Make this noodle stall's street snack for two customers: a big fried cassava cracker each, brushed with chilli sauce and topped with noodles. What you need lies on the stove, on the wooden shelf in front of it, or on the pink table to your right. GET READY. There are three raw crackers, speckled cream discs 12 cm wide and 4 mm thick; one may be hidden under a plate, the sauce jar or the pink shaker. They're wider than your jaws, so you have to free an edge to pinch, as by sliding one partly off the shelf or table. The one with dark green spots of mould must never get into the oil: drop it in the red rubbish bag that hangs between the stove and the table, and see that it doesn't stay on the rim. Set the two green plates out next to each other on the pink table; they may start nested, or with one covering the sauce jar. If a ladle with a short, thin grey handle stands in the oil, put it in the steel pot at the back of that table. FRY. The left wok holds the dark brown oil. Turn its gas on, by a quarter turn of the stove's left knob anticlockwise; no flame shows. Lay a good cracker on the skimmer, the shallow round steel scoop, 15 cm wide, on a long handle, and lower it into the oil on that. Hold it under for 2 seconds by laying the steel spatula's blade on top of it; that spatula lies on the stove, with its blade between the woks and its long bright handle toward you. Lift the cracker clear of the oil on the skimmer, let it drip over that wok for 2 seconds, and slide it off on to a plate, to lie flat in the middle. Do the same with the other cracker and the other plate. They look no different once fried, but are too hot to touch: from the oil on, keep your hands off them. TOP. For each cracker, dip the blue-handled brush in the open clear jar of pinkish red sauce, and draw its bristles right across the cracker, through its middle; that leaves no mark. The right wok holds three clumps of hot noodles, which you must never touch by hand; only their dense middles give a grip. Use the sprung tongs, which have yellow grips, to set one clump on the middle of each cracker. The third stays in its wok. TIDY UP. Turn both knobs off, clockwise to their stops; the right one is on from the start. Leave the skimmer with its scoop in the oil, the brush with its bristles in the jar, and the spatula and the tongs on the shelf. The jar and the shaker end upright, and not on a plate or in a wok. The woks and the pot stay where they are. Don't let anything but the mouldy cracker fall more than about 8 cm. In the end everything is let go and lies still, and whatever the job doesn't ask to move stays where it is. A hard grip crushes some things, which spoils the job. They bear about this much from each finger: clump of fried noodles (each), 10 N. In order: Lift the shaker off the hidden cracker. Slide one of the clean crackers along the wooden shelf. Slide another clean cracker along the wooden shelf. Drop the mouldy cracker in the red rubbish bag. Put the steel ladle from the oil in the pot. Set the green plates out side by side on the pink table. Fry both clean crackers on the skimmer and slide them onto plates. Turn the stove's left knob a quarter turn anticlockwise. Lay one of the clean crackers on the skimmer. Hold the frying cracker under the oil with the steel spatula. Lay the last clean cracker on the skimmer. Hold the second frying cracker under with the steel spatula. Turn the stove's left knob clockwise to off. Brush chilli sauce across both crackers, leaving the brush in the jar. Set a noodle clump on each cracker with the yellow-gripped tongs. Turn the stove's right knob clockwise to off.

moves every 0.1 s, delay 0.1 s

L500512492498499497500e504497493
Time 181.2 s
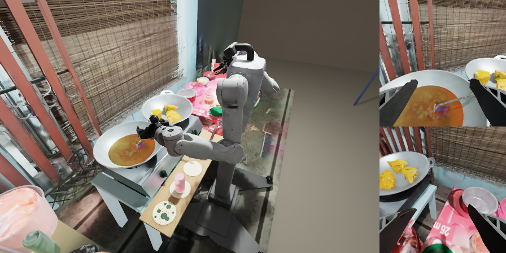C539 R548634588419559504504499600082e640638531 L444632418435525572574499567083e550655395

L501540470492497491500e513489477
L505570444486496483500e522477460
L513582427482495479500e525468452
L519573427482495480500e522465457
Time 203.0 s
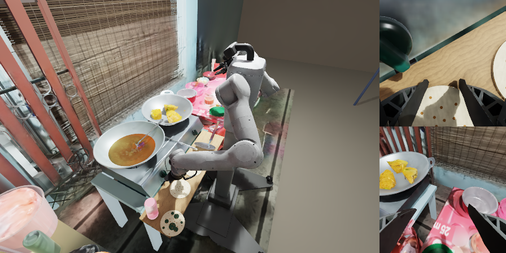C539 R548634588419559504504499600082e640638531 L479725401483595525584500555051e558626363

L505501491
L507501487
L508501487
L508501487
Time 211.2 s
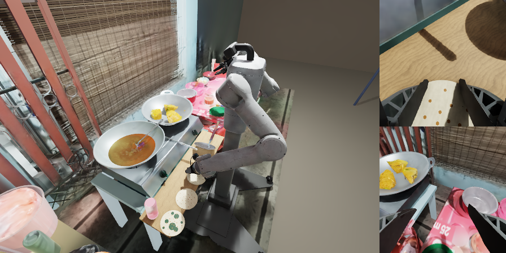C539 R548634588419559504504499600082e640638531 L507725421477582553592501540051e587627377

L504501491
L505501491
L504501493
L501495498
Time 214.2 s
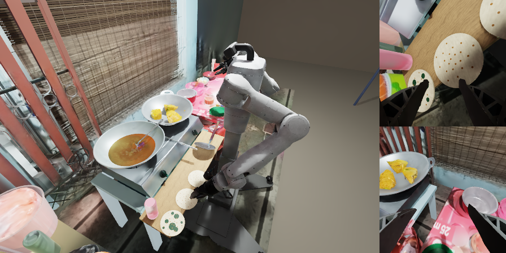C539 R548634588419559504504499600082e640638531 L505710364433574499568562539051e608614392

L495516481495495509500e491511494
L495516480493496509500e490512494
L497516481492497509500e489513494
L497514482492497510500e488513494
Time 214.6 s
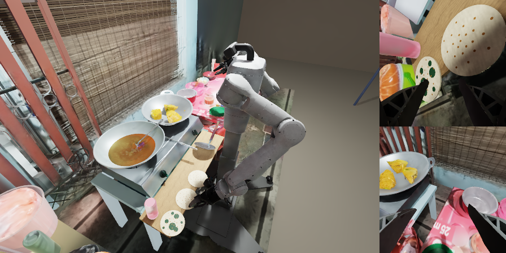C539 R548634588419559504504499600082e640638531 L503715355424563487556575537051e604618389

L499512484491498510500e488513493
L500509487491500510500e488513494
L501507490491501510500e488513494
L501504492491501510500e487512494
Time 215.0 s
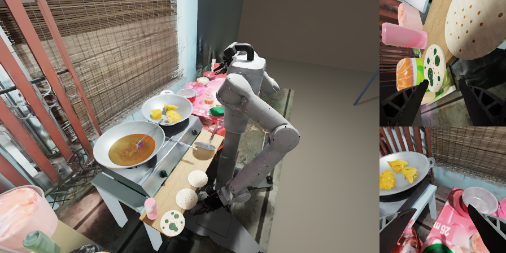C539 R548634588419559504504499600082e640638531 L503718348415548478542587526051e600623387

L501502495491502509500e488511495
L501500498492503508500e489510495
L502498499493504508500e489509496
L502497500494504507500e490508496
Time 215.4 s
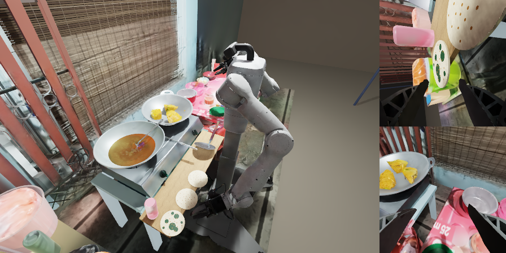C539 R548634588419559504504499600082e640638531 L504718346409533475530594514051e596627385

L501498501495503505500e492506497
L500498502496502504500e494505498
L500499502498502502500e496503499
Le498502499
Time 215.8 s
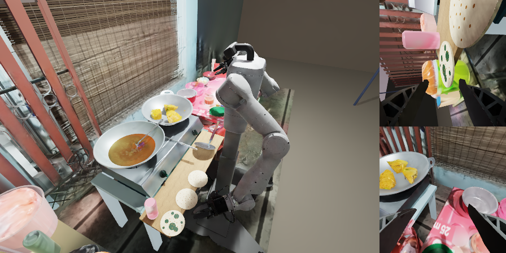C539 R548634588419559504504499600082e640638531 L505717346406525477524597506051e593629384

hold
hold
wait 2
L495505499500500501486
L492509499500500501486
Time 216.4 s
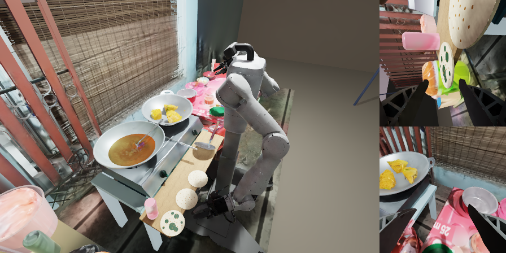C539 R548634588419559504504499600082e640638531 L505717346406524478524597506048e592630384

L489512500500500500492
L490512499
L492510499
L490508499500500500492
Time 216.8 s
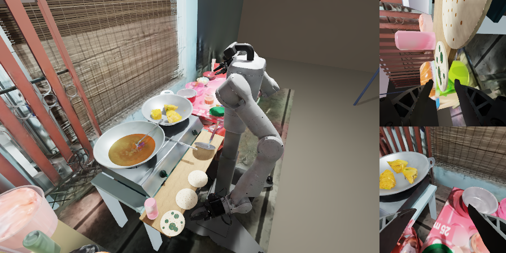C539 R548634588419559504504499600082e640638531 L502721345406524477524597506037e588634384

L488508499500500500492
L486508499500500500495
L488507499
L488505498
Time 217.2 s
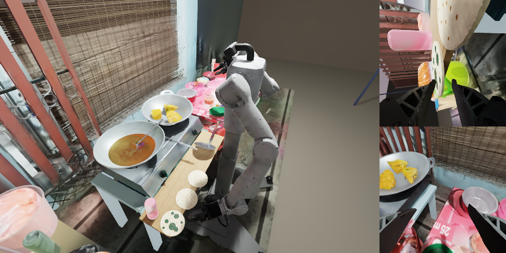C539 R548634588419559504504499600082e640638531 L498724344406524477523597505030e584637384

L486503498
L485501498
L490500498
L496499497500500500485
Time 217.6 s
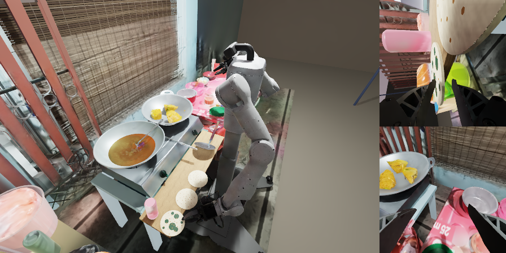C539 R548634588419559504504499600082e640638531 L493725344406524478523597506029e581639383

L499498498500500500485
L500496499500500500478
L501495499500500500485
L501497499500499500495
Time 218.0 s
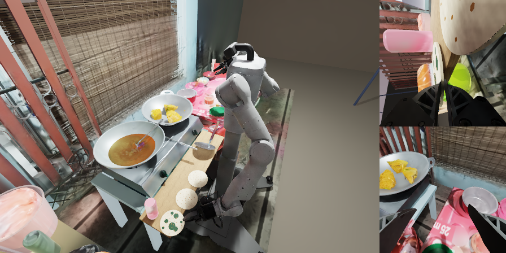C539 R548634588419559504504499600082e640638531 L492724343405524478523597506006e581638383

L501501499500499499495
L502496499
L502489499
L502486499
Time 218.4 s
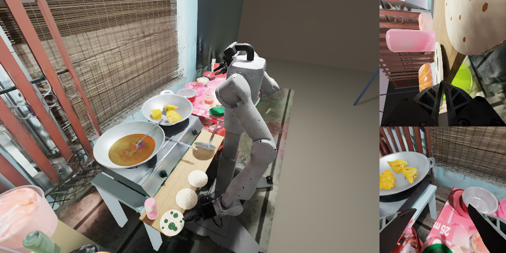C539 R548634588419559504504499600082e640638531 L491722343405524477523597506005e583637383

L503489499
L503489499
L502486499
L501485499
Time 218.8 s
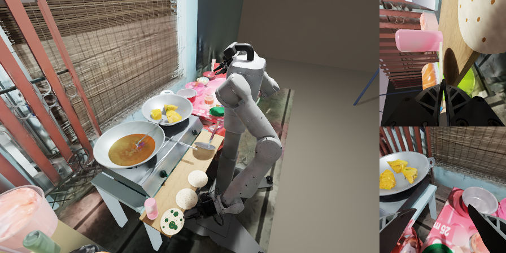C539 R548634588419559504504499600082e640638531 L492717343406524478524597506004e587633381

L501488499
L501493499
L501498499
hold
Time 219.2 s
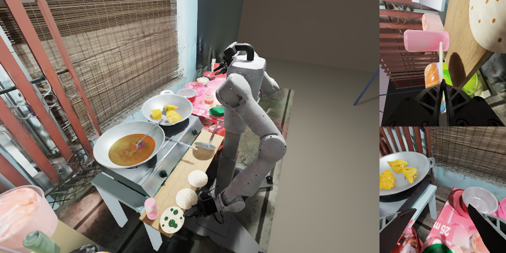C539 R548634588419559504504499600082e639638531 L492713343406524478524597506004e589630381

hold
R499500500e499501500
R495500499499499501500e498502501
R489500497498498503500e495504502
R483500495497498505500e492507503
R477500493496497507500e489510504
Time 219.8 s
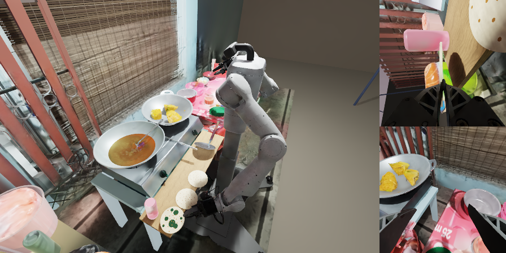C539 R545634587417556502502500600082e638639532 L492713343406524477524597506004e589630381

R472500491495496508500e486511505
R467499489495495509500e484512507
R462497486495494509500e481513508
R458495483494493510500e478514510
